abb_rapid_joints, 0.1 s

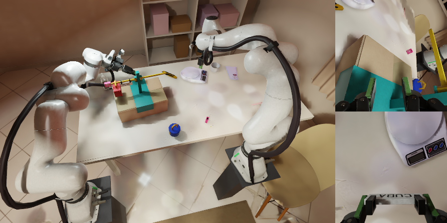R joints 0 22 8 -99 -4 121 -30, 652 -405 220, 1 -2 -100, 66 -75 2, 75. L joints -9 55 -7 -61 -60 98 61, 668 83 223, -30 -86 -42, -65 -13 75, 38. Camera -306 84 1084, 57 -13 -81, -23 -97 0
T_ROB_R: MoveAbsJ [-0.1,21.8,8.0,-98.9,-4.4,120.9,-29.8], vmax, fine, tool0;
T_ROB_R: g_MoveTo 75.0;
T_ROB_L: MoveAbsJ [-9.3,55.2,-7.1,-60.8,-60.0,97.6,61.5], vmax, fine, tool0;
T_ROB_L: g_MoveTo 37.6;

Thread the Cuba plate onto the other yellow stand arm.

T_ROB_R: MoveAbsJ [4.5,15.4,6.9,-107.6,-9.1,127.1,-14.4], vmax, fine, tool0;
T_ROB_R: g_MoveTo 35.1;
